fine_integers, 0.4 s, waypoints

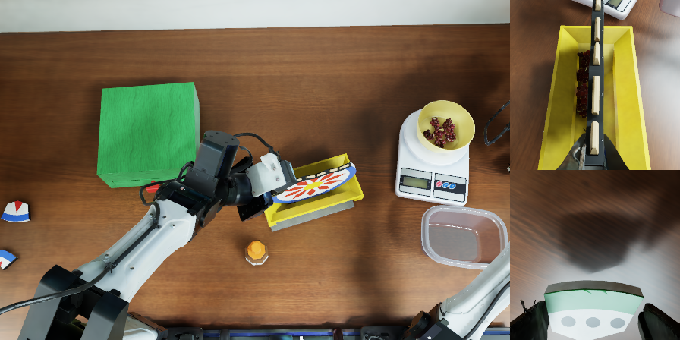R 353 -533 47, -4 2 -100, 45 -89 -4, 53. L 285 1 129, 23 -75 -62, -96 -28 -1, 9. Camera 28 40 906, 35 1 -94, -1 -100 -1
35349,-53294,4744,-30265,-7262,474,5307,28478,85,12910,19483,-14598,9545,943

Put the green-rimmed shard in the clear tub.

24052,-40956,11640,-31367,-857,162,4734,28480,79,12915,19476,-14608,9553,0
